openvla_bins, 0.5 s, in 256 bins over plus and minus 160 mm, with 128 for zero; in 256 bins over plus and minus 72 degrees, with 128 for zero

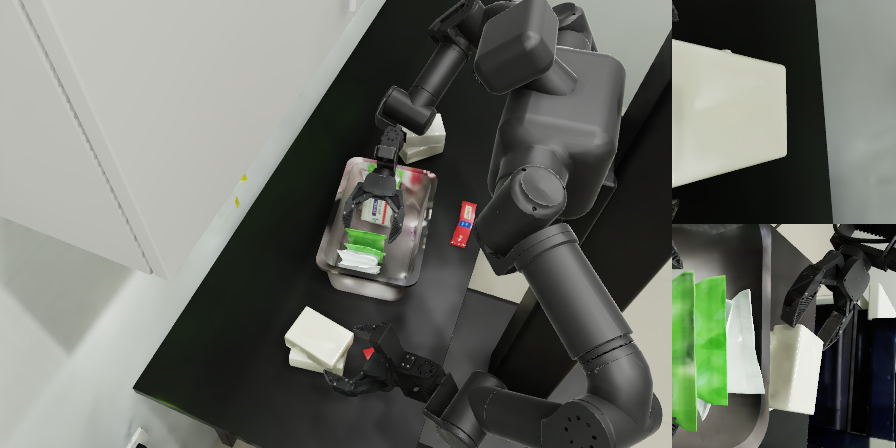R 67 38 1286, -23 95 -19, -97 -21 14, 93. L -3 264 1168, -74 -11 66, 55 -67 50, 108. Camera 1167, 1 -60 -80

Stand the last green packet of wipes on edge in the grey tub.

128 128 128 128 128 128 254 128 128 128 128 128 128 161
